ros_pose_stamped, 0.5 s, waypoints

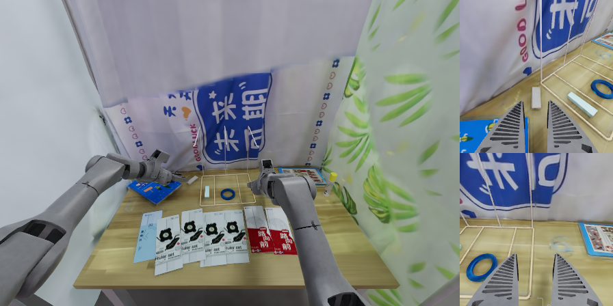R 686 -102 75, 76 7 -64, 10 -99 2, 71. L 740 253 66, 61 -44 -65, -58 -81 0, 46. Base. Camera 47 23 650, 84 0 -54, 0 -100 0
right_pose: {position: {x: 0.6857, y: -0.1016, z: 0.0753}, orientation: {x: -0.905, y: -0.051, z: -0.423, w: 0.014}}
right_gripper: {position: 0.0710}
left_pose: {position: {x: 0.7397, y: 0.2527, z: 0.0656}, orientation: {x: 0.866, y: -0.277, z: 0.395, w: 0.129}}
left_gripper: {position: 0.0465}
base: {forward: 0.0000, left: 0.0000, turn_left: 0.000}

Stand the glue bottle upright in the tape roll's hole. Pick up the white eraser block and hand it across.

right_pose: {position: {x: 0.6895, y: -0.2411, z: 0.0783}, orientation: {x: -0.861, y: 0.211, z: -0.446, w: -0.121}}
right_gripper: {position: 0.0547}
left_pose: {position: {x: 0.7396, y: 0.2526, z: 0.0656}, orientation: {x: 0.866, y: -0.277, z: 0.395, w: 0.129}}
left_gripper: {position: 0.0479}
